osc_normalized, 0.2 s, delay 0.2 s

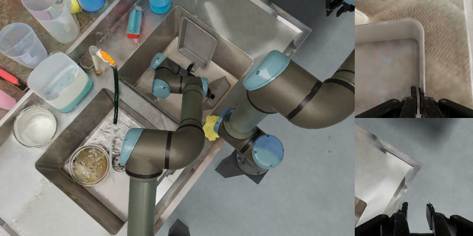R 117 -790 576, 0 0 -100, -86 -50 0, 31. L 305 -372 214, -82 -23 -52, -53 0 85, 5. Camera 171 46 1575, 14 -17 -98, -78 -63 0

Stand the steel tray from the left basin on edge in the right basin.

[0.000, 0.000, 0.000, 0.000, 0.000, 0.000, 0.29, 0.000, 0.000, -0.012, 0.000, 0.000, 0.000, 1.00]
